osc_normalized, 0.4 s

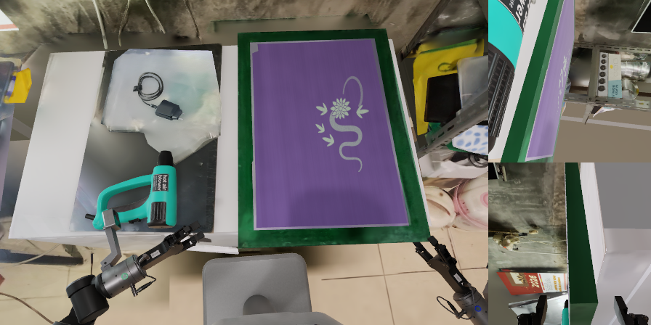R 207 -429 32, 87 49 -1, -1 -1 -100, 70. L 264 149 128, 47 -88 -10, 15 -3 99, 70. Camera 184 43 854, 32 -2 -95, -7 -100 0

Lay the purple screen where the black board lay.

[-0.109, -0.060, 0.001, 0.000, 0.002, -0.002, -0.99, 0.000, 0.000, 0.000, 0.000, 0.000, 0.000, -1.00]
